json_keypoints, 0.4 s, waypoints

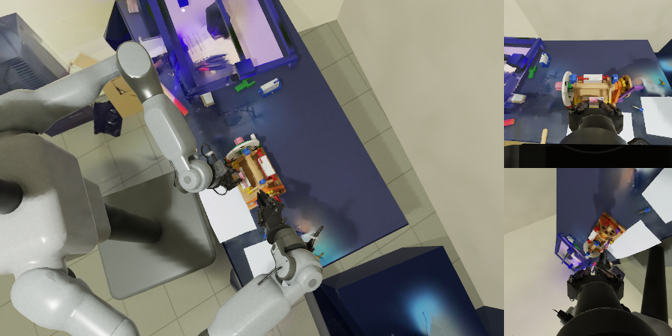R 551 -148 334, -1 79 -62, -69 -45 -56, 14. L 521 -36 152, 50 6 -87, 11 -99 0, 27. Camera 461 -308 1344, 9 23 -97, 93 -36 0
{"right": {"points": [552.4, -242.4, 407.6, 562.7, -140.2, 343.3, 539.1, -155.5, 324.2]}, "left": {"points": [461.7, -42.9, 255.6, 523.9, -59.8, 151.6, 518.6, -12.7, 151.6]}}

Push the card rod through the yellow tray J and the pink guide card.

{"right": {"points": [553.0, -242.7, 407.7, 563.0, -140.4, 343.4, 539.3, -156.0, 324.1]}, "left": {"points": [461.6, -43.5, 241.2, 522.3, -46.7, 137.2, 520.1, -26.8, 137.3]}}
